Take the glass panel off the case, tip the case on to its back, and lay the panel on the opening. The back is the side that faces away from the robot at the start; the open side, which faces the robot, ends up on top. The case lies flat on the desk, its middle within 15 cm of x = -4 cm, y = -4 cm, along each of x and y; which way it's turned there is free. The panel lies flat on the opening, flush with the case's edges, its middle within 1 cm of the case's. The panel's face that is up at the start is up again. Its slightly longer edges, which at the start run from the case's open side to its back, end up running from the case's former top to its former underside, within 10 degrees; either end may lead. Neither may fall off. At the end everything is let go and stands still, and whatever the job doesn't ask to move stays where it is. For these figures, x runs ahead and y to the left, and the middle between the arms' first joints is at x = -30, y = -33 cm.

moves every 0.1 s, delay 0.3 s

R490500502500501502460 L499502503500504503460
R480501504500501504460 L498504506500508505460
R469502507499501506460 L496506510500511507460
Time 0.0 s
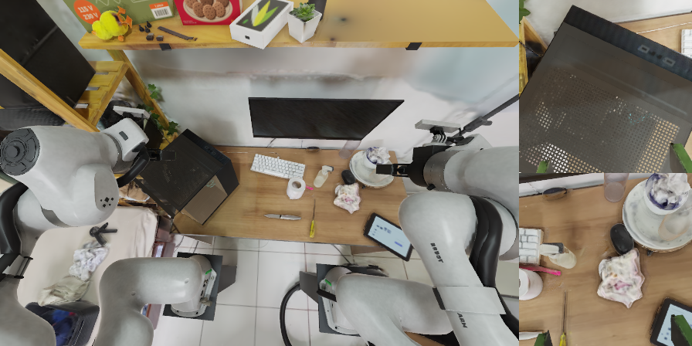C564 R595633320502588547600501493088e573589172 L413630334504587550600500493087e419589183

R466503507499502506460 L495507512500514508460
R475502506499502504460 L496504509500510505460
R475502504500502504460 L496505509500509505460
R470504505499502506460 L494506510500512508460
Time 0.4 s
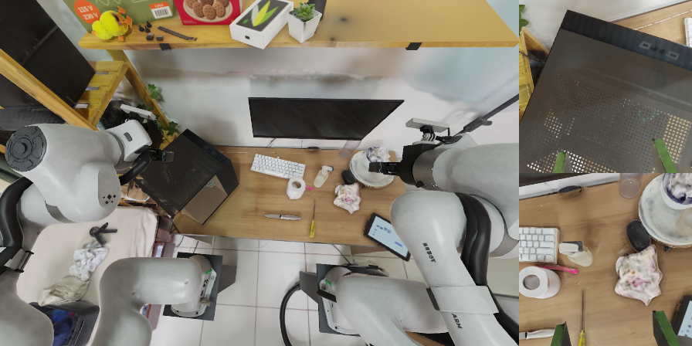C564 R586634322497589546599507491061e574588172 L412632336503587549598508480060e418587185

R473504504499501505463 L495506509499509506463
R474505505500501505472 L495505509499510506473
R472504504500502506481 L493505509500513508482
R473505503500501504491 L495506508500509505491
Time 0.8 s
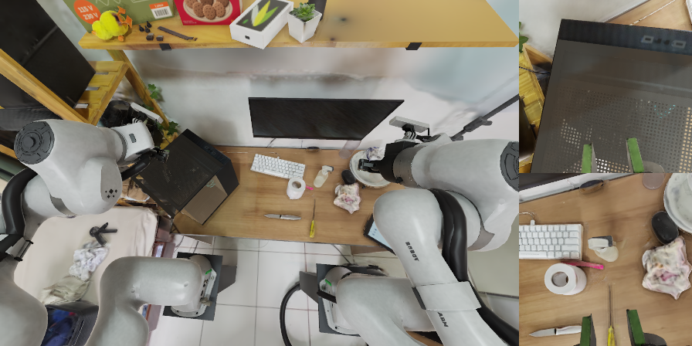C564 R574635323492589545598514489024e576587174 L410635340502587549592517465023e414583189

R475506503499502504500 L494507509500509505500
R472507503499502506500 L493507510500513508500
R474507503500501505500 L494506508500509506500
R474507503500501505500 L494506509500509506500
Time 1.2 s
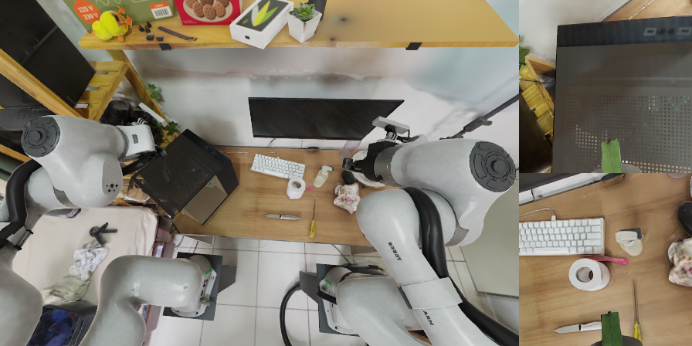C564 R564637325487588545597521486000e578585176 L408637343502588548584525451000e411580193

R471508502499502506500 L492506509500513508500
R473507502499501504500 L493507508500510505500
R475508503500502504500 L494507509500509505500
R472509502500502506500 L493507509500512508500
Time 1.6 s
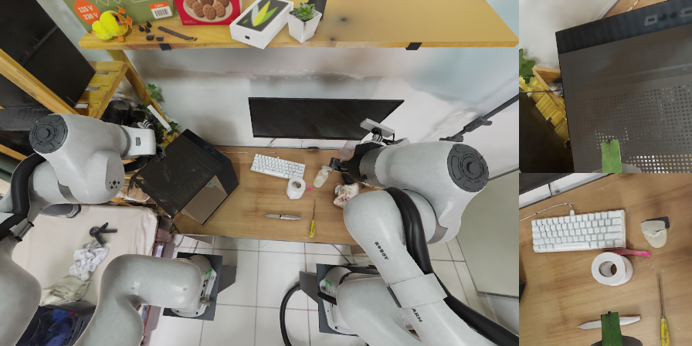C564 R553639325481588544595528484000e580583177 L405639346500588548571533438000e409578196

R474509501500501505500 L493507508500509506500
R475509502500502505500 L493507509500510506500
R473509502500502506500 L492507508500513508500
R473509501500501504500 L492507507500509505500
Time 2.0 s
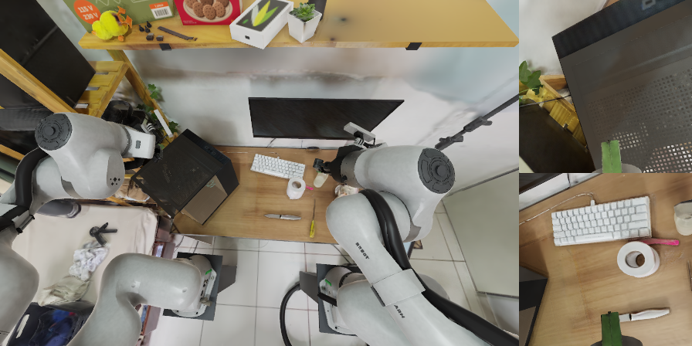C564 R541643326476587544592535482000e582581181 L402643349499588547558539428000e406576200

R475510502499502505500 L494507508500509505500
R473510502499502506500 L492507509500513508500
R474510501500501505500e497491512 L493507508500509506500
R475511502500502505500e496491514 L493507508500509506500
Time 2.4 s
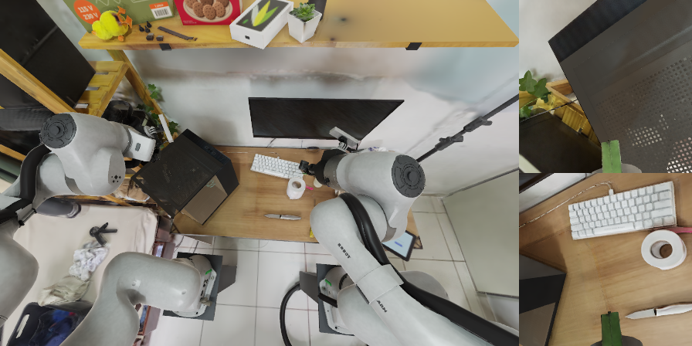C564 R531646326471585544589541479000e583578185 L399645352498588548542544421000e404574204

R473511502499502506500 L492507508500513508500
R475510502500501504500 L492507507500509505500
R475511503500501505500 L493507508500509506500
R473511502500502506500 L493507508500513508500
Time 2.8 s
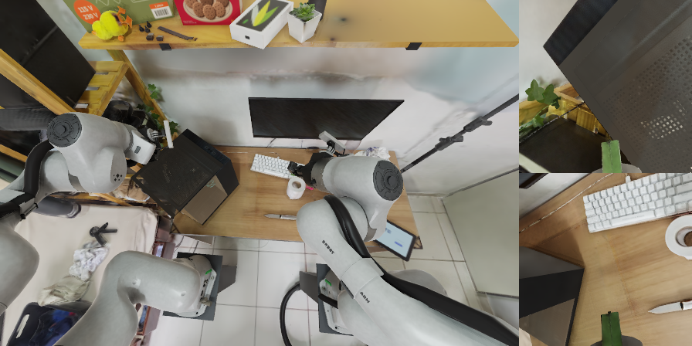C564 R521650326465583544585548476000e583574190 L396648355497588548524547415000e402573207

R475511501499501505500 L493507507500509506500
R476511503499502505500 L493507507500509506500
R473511503499502507500 L493507507500513508500
R475511502500501505500 L494507507499510505500
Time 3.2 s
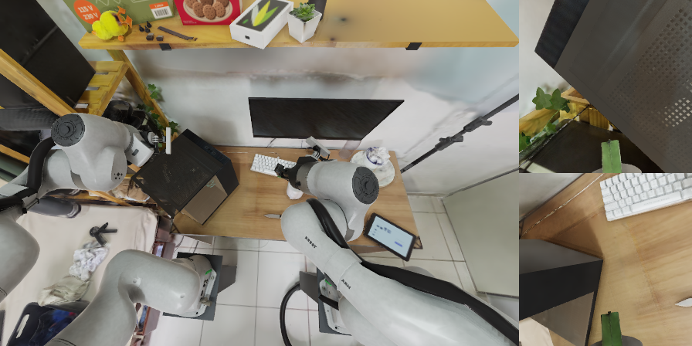C564 R510655327460580544580554475000e583569199 L393651358496588548505548413000e400571211

R477513505500501505500 L494507507500509505500
R474511505500502507500 L494507507500512508500
R475512503500501506500 L494508506500509506500
R478514506500502505500 L494508506500509506500
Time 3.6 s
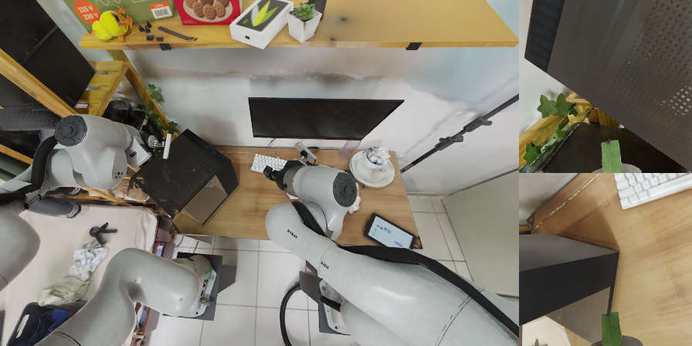C564 R500660328456578544576559472000e581565212 L391654360495587548488547413000e398570215

R474510507499502508500e485497544 L494507507500513508500
R477511505500501506500e480498537 L494507506500510506500
R481512507500501504500e473500525 L495506506500509506500
R481509506500501505500e475501517 L497503504500506504500
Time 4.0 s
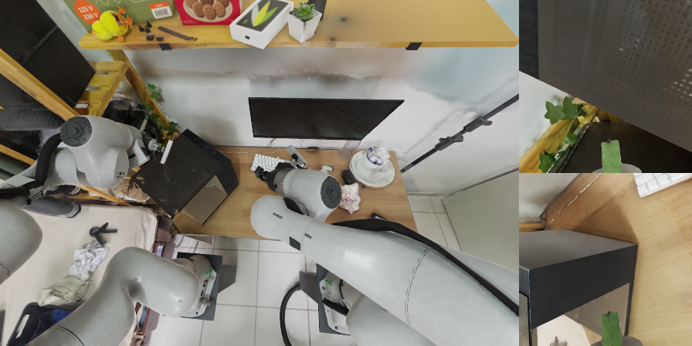C564 R491664329450574545569565469000e578562226 L389657362494587549469545416000e398569218

R476513506499502506500 L496506505500508504500e493500507
R482509506500502505500 L498503503500506504500
R490505505 L498503502500503502500
R488505504500501504500 L498503503500506504500
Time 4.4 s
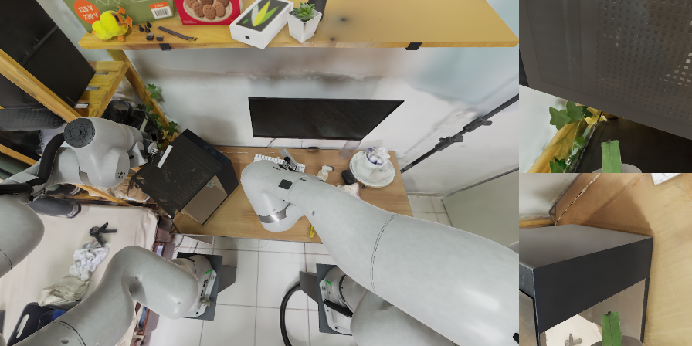C564 R483669331446571545564570467000e570562236 L387659364493587550455542421000e396569221

R481510506499501506500 L496506505500509506500
R482513511500502506500 L497506505500508505500
R487510510500501504500 L498504504500506504500
R489505504500501503500 L498502503500505503500
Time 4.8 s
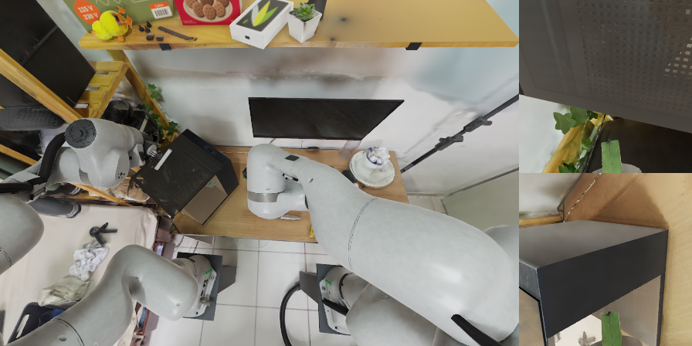C564 R477672333442568546558573465000e565563241 L386660365493586550446539426000e395569222

R491504503500501503500 L498502502500504503500
R493504504 L499503502500504502500
R495504505500500502500 L499503502500503502500
R494503504 L498502502500503502500
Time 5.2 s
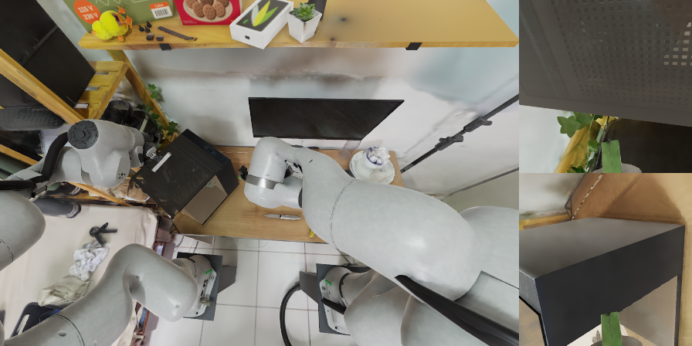C564 R471676336439564547553577464000e560564247 L385662366493586550437535431000e394569224

R494504504500501502500 L499502503500503502500
R494504504500501502500 L499502503500503502500
R497503503 L499502502
R499501501
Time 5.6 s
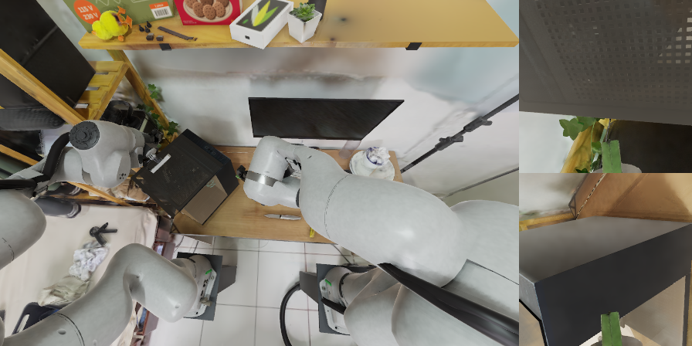C564 R469677337438563547551578463000e559565249 L385662367493586551433534434000e394569225

hold
hold
hold
R490505507 L499511507
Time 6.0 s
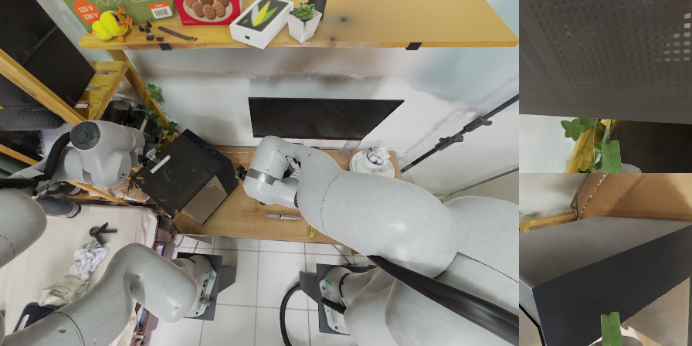C564 R468678338437562547549579463000e558566251 L385663367493586551431533435000e394568227

R481510514 L498522513
R478512518 L499528518
R482510516 L499525517
R488501511 L500515509
R490500508 L502508501
R494500506 L505501497
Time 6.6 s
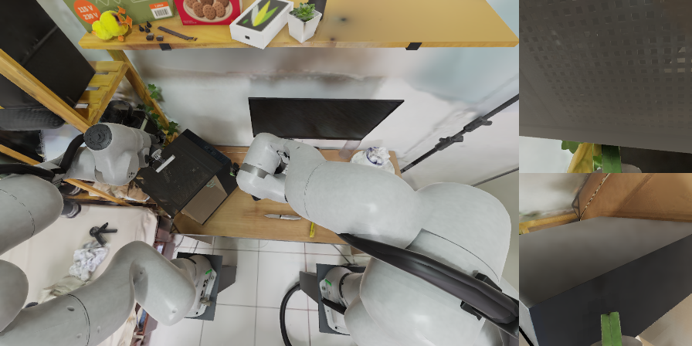C564 R461682343437562547549579463000e553569257 L384672372492586551431532435000e397566237

R495501504 L505500495
R495500504e493502497 L504499494500499499500
R496499506e492502497 L503500493500498498500
R497499507 L503501491500497498500
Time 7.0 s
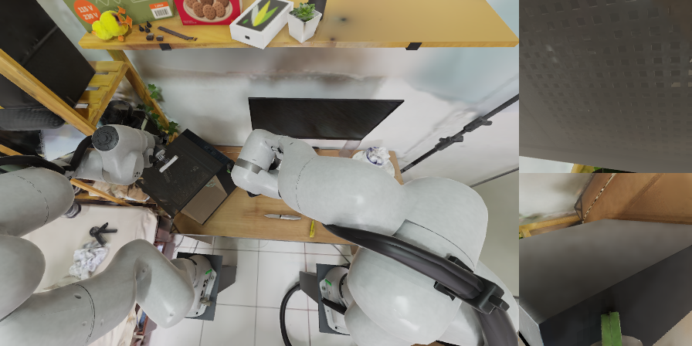C564 R458682346438562547550578463000e550571260 L385675373492586551431532435000e399565243

R499499508 L503502488500496497500
R501499511 L504504485500495496500
R501498511 L506505483500495495500
R500498510 L507505484499495496500
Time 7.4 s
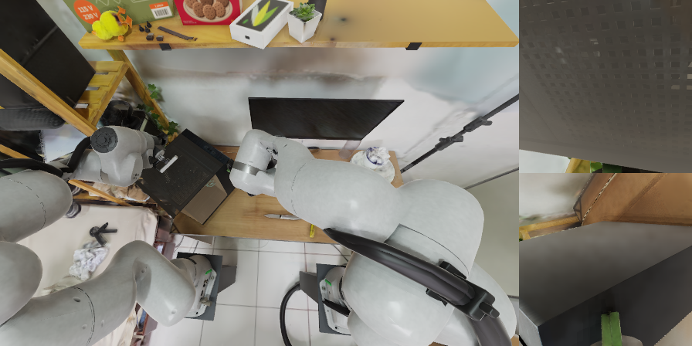C564 R459682347438563547550578463000e549571259 L385674372492585552435534433000e399565240

R498498506 L507505489499498497500
R497498505 L507505489498498498500
R497498506 L507506488498497497500
R498498508 L508506486498496496500
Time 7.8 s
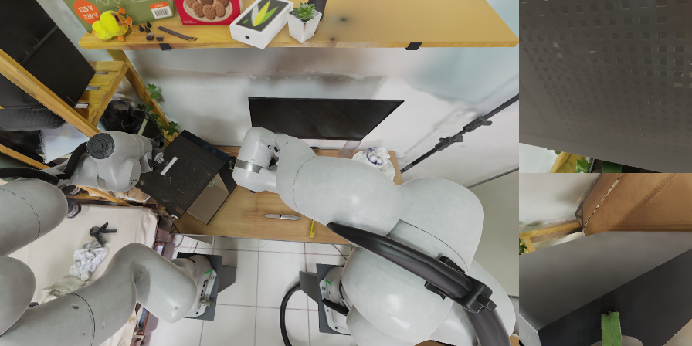C564 R461682350438563547550578463000e549571260 L384673368492585552442538428000e399565236

R498499509 L508506486498496496500
R497499506 L508506488498498497500
R495498503 L508505491
R494498501 L508505494
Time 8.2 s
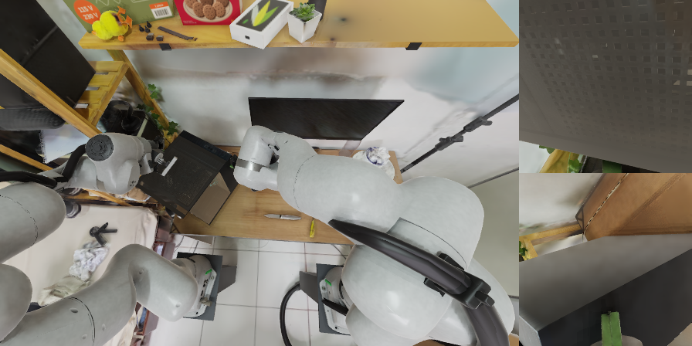C564 R461682352438563548550578463000e549571261 L384674366492585551447540425000e399565234

R494498501 L508505494
R494498501 L508505494
R494498501 L508505494
R494498501 L508505494
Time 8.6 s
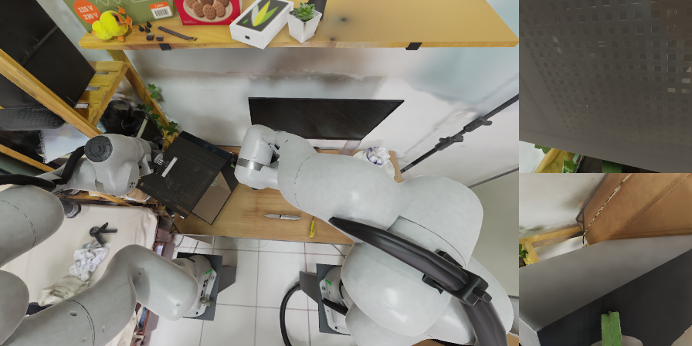C564 R462682353438563548550578463000e550571261 L384674365492586551449540424000e399566232

R494498501 L508505494
R494498501 L508505494
R496498506 L509506488498496497500
R498498511 L510506481497492494500
R499498515 L512506477496491493500
R498498514 L513506477496492493500
R496498513500498502500 L514505480497491494500
R495498512 L514504481497491494500
R495498513 L515504481497491493500
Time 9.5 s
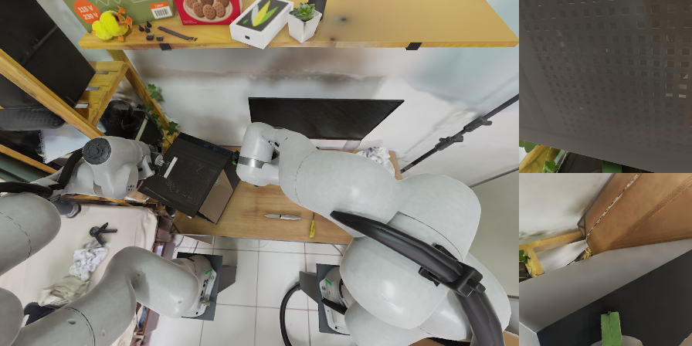C564 R464682357438563548550578463000e550572263 L385674359492587548461542418000e399566228

R500500500500500500500 L500500500500500500500
R500500500 L500500500500500500500
R498500498 L496502505500495497500
R499499502 L502502499
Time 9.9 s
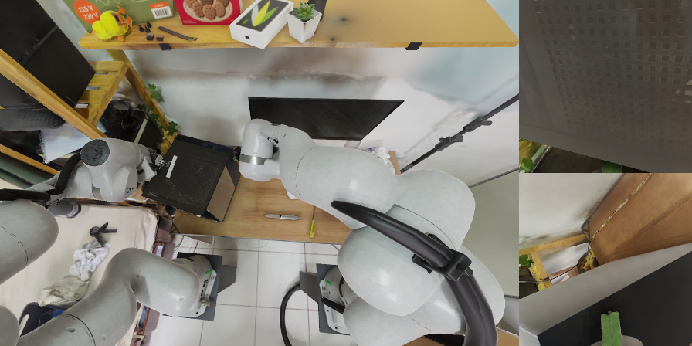C564 R464682361437562547550578463000e550573265 L386674355492589546471542414000e399567224

L501498499
hold
hold
R498500494 L497500490497503504500
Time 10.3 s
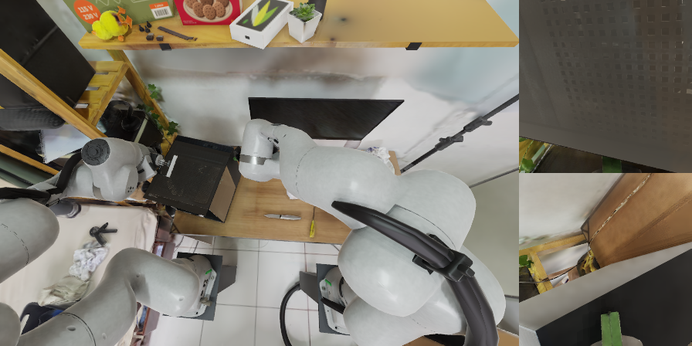C564 R464682361437562547550578463000e550573265 L385675356492589545474542413000e400567225

R498499488500500501500 L494501482494506507500
R498499489 L491500472492503504500
R500498495 L490500467492500499500
R502499501 L492499469493499497500
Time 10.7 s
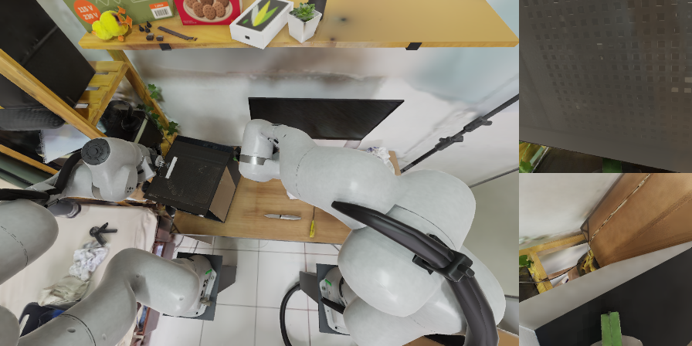C564 R464682360437562547550578463000e550573265 L384675354491590543470538413000e399567223

R501500501 L493500469493499495500
L494502467491499493500
L496500478494500495500
R499500500 L500498489498500497500
